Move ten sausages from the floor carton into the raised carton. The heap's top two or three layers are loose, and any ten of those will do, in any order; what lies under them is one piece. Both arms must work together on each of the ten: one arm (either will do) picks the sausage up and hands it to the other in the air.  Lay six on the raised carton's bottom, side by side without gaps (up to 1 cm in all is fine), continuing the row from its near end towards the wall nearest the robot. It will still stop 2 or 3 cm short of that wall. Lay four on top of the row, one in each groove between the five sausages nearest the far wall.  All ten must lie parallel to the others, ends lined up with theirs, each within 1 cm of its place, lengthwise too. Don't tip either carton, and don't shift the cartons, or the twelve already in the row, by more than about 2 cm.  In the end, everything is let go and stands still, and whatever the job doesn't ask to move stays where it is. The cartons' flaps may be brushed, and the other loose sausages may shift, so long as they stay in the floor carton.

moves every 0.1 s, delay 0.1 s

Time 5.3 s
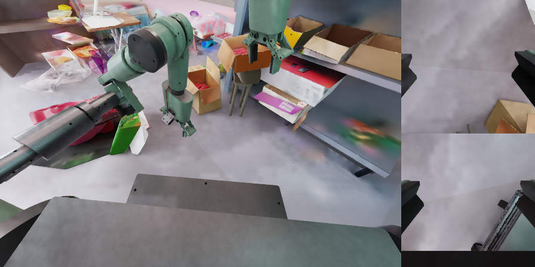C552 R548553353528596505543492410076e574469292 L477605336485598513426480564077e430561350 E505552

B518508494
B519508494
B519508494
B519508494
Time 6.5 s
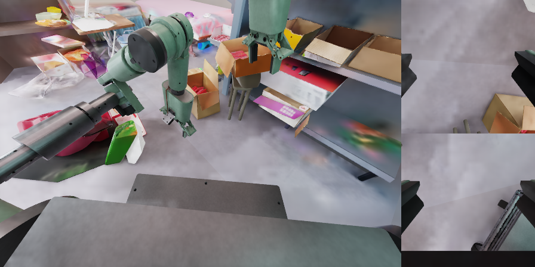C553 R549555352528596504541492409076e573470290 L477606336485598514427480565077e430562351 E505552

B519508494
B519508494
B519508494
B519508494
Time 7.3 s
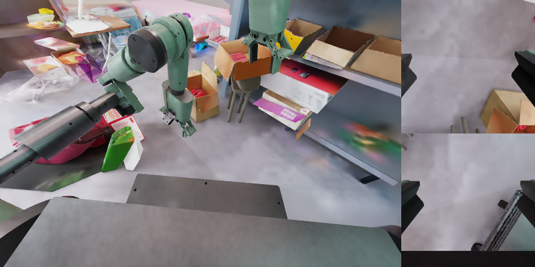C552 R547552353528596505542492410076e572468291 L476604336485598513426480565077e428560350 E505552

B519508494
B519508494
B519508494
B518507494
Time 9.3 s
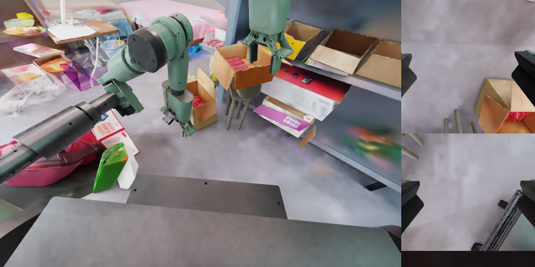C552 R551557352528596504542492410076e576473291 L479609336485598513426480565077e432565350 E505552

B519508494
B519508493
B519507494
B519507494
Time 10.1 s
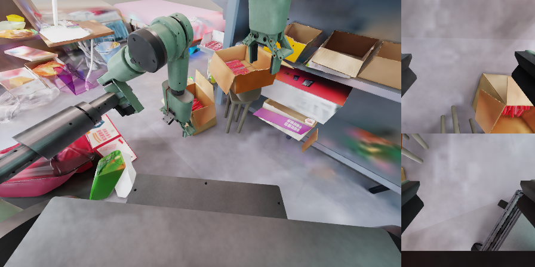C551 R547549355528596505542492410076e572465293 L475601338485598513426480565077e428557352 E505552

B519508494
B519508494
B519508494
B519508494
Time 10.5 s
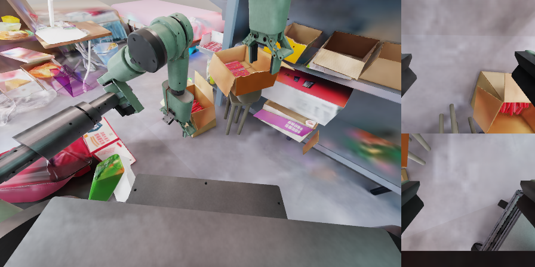C552 R549554354528596504542492410076e574469292 L478605338485598513427480565077e430561352 E505552

B518508494
B518508494
B518508494
B518508494
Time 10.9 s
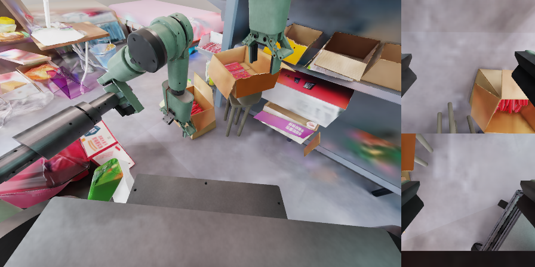C552 R549554354528596505542492410076e574469292 L478606338485598513426480564077e430561351 E505552

B519508494
B519508493
B519508494
B519508494
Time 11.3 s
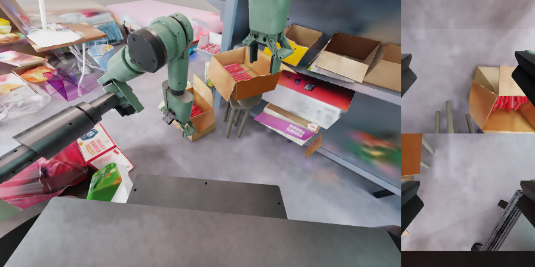C551 R549550349528596504541492409076e574466287 L478602333485598514427480565077e430558348 E505552

B518508494
B518508494
B518508494
B518508494
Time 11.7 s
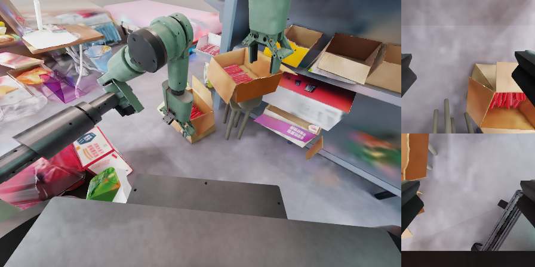C552 R547556356528596505543492410076e573472295 L476608340485598513426480564077e428564353 E505552

B519508494
B519508494
B519508494
B519508494
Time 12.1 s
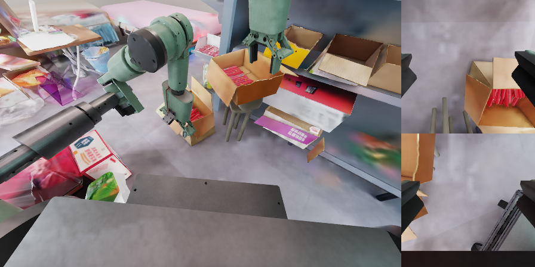C552 R546552351528596504541492409076e571468289 L475604335485598514427480565077e427559350 E505552

B518508494
B518508494
B518508494
B518508494
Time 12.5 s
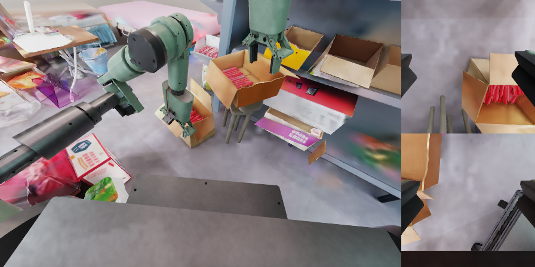C552 R550552353528596504542492409076e574468291 L478604336485598513427480565077e431560351 E505552

B519508494
B519508494
B519508494
B519508494
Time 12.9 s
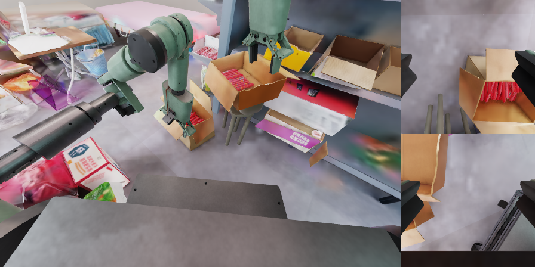C552 R548555353528596504542492410076e573470291 L477606337485598513426480565077e429562351 E505552

B518508494
B518507494
B518507494
B518508494
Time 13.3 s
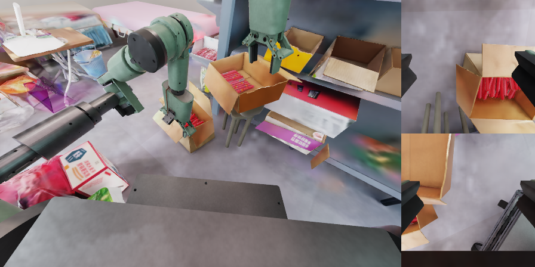C552 R547554353528596504541492409076e572469291 L476605337485598513427480565077e428561351 E505552

B519508494
B519508493
B519508494
B519508494
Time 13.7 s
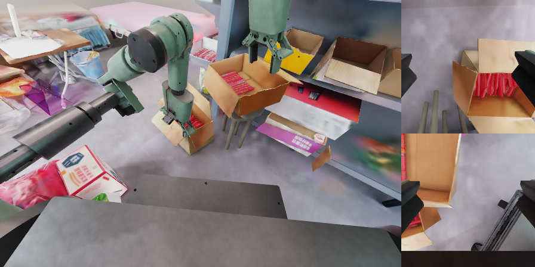C552 R549555354528596505542492410076e574471292 L478607337485598513426480565077e430562351 E505552

B518508494
B518508494
B518508494
B518508494
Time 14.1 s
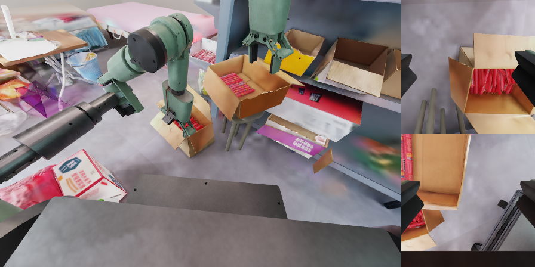C553 R546552351528596504542492409076e571468290 L475604335485598513427480565077e428560349 E505552

B518508494
B518508494
B519508494
B519508494
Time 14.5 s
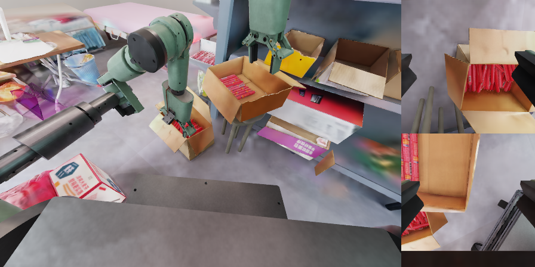C552 R548554352528596504542492409076e573470290 L477606336485598513427480565077e429562350 E505552

B519508494
B519508494
B518508494
B518508494
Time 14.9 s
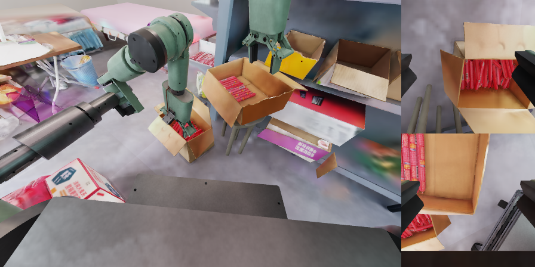C552 R543554354528596505542492410076e568469292 L471606337485598513426480564077e424561350 E505552

B518508494
B518508494
B519508494
B519508494
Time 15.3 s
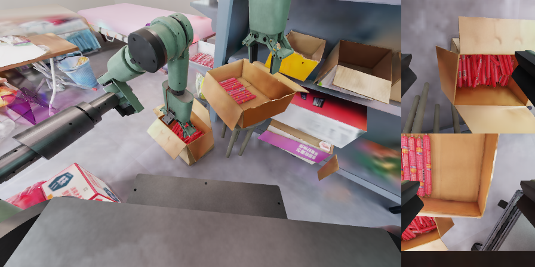C552 R549552353528596505543492410076e575468291 L478604336485598513426480564077e430560350 E505552

B519508494
B518508494
B518508494
B518508494
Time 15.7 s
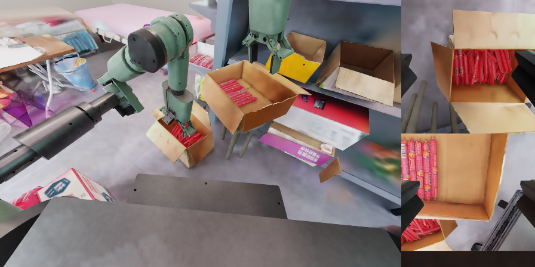C552 R544553353528596504542492410076e569469291 L473605336485598513426480565077e425561350 E505552

B518508494
B519508494
B519508494
B519508494
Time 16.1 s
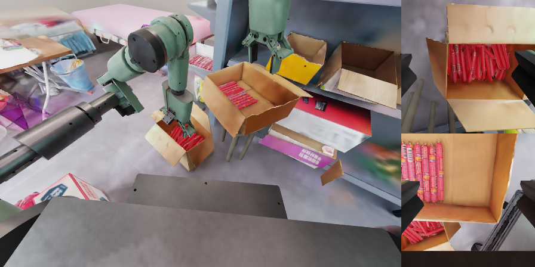C552 R551549352528596505542492410076e576465290 L479601335485598513426480564077e432557349 E505552

B518508494
B518508494
B518508494
B518508494
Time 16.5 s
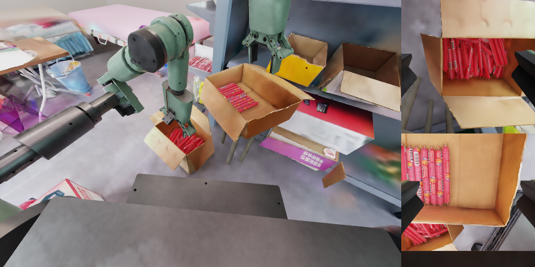C552 R548552354528596505543492410076e574468292 L477604336485598513426480564077e429559349 E505552

B518508494
B518508494
B518508494
B519508494
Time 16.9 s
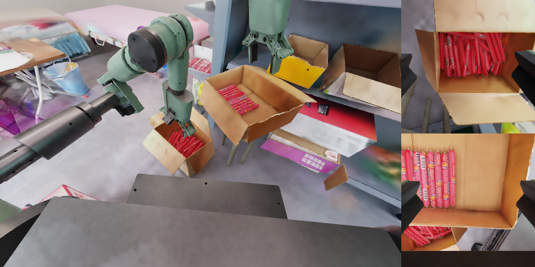C552 R546552355528596505543492410076e571467293 L474603338485598513426480564077e427559351 E505552

B519508494
B519508494
B519508493
B518508494
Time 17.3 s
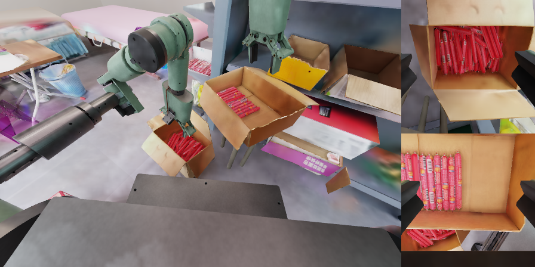C551 R549550356528596505542492410076e574465294 L477602340485598513426480564077e430557353 E505552

B518508494
B513506495
B509505497
B505503498
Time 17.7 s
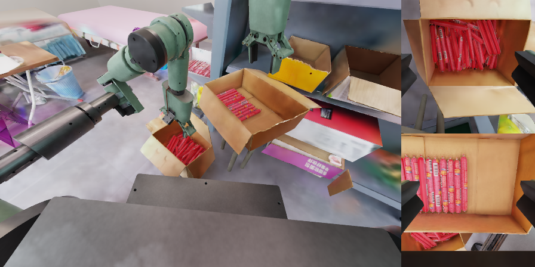C552 R552550352528596504542492410076e577466290 L480602336485598513427480565077e433558350 E505552

hold
hold
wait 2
R498505508502500501500 L495511507499500499500
R497509517503500503500 L491521513498500497500
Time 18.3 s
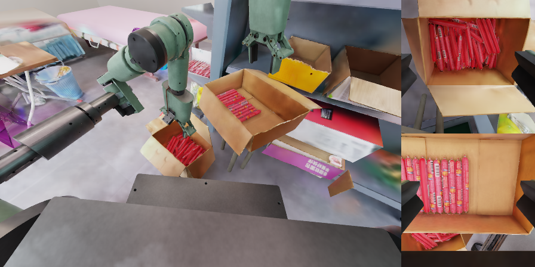C552 R544553355528596505542493410076e570469293 L473606338485598513427480565077e424562352 E505552

R496515527504500504500e513509519 L484537522496500495500
R496520535505500505500e516513525 L479548529494500494500
R497516529504500504500 L476552532493499493500
R498511520503500503500 L476552531493500493500
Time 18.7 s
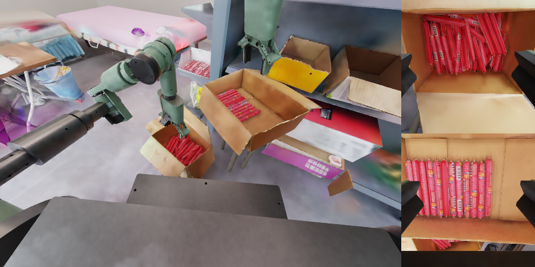C552 R543560366523597511542501409076e574472299 L467621348493600507427490568077e408574353 E505552

R499506510 L481540523495499495500
R500502503e511506511 L487528516497499497500
Re510505510 L494513508
L498504502
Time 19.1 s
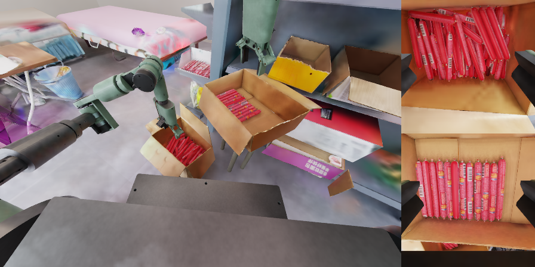C552 R542562370520597513542504409076e576474303 L460636357500600501427499568077e392583350 E505552

hold
hold
hold
hold
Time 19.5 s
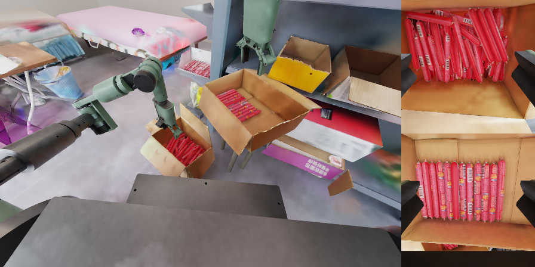C552 R542562370520597513542503409076e577475304 L459637357499600500427499568077e391584350 E505552

hold
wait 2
L504511498503497505492
L507522496506493509492
L512539492508492513484
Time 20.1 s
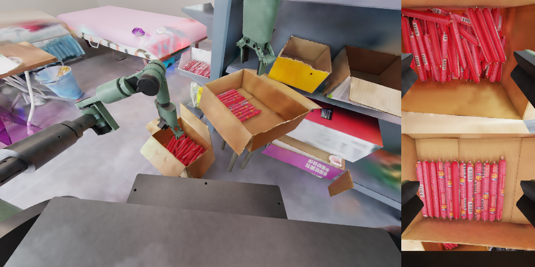C552 R542561370520597513542504410076e577475304 L461639357495600504424494565072e395585350 E505552

L513552491510491516491
L511558491508493513494
L508558493506495510500
L504544495503496506500
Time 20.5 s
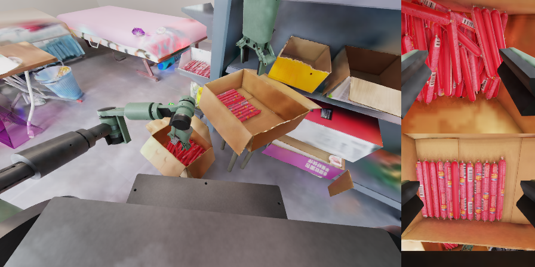C552 R542561370520597513542504410076e577475304 L465657354477596513421474555058e410591345 E505552

L504530495502498503500
L501515499
L501504500
hold
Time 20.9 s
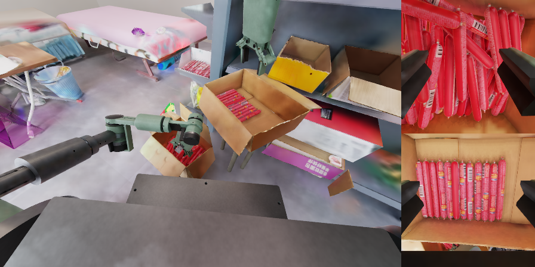C552 R542561370520597513542504410076e577475304 L466672353470594516420466550058e415597341 E505552

hold
hold
L496511499498499502470
L492522498496498503470
L490528499496498502479
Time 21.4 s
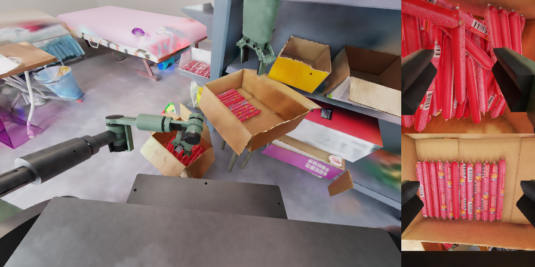C552 R542561370520597513542504410076e577475304 L465674353468594514420466549039e415598340 E505552

L489531500497499502500
L492524500498499501506
L494515500
L497507501500500500474
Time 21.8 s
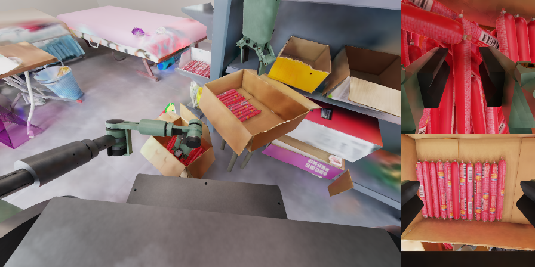C552 R542561370520597513542504410076e577475304 L462684353466594510420466550027e414601338 E505552

L499502500500500500474
L500500500500500500484
L500500500500500500487
L500500500500500501487
